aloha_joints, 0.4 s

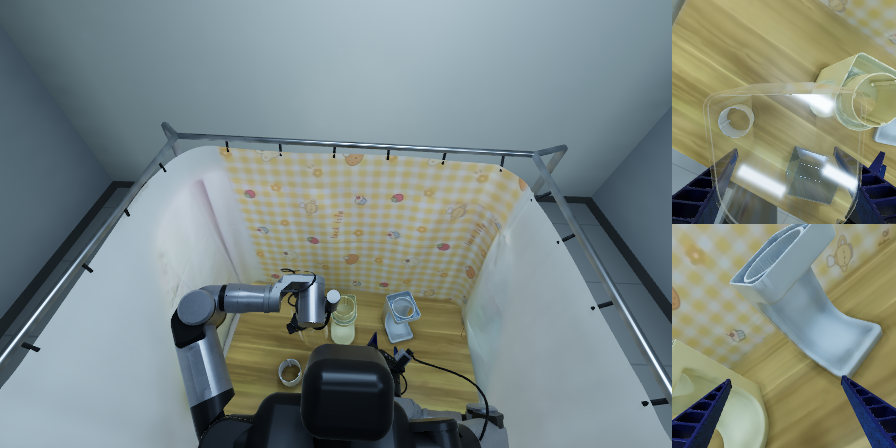R joints -23 -49 78 -122 50 84 50, 368 -187 126, 94 -12 -31, -28 -77 -57, 102. L joints -108 55 -75 -115 95 89 -27, 351 84 316, 25 10 -96, 51 -86 5, 94. Camera -60 -7 1278, 66 2 -75, 4 -100 1
[-1.893, 0.968, -1.308, -2.000, 1.656, 1.560, -0.480, 0.91, -0.402, -0.852, 1.361, -2.127, 0.866, 1.463, 0.872, 0.99]

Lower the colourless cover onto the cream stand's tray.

[-1.953, 0.846, -1.302, -1.801, 1.639, 1.594, -0.292, 0.72, -0.449, -0.841, 1.376, -2.165, 0.766, 1.480, 0.698, 1.00]
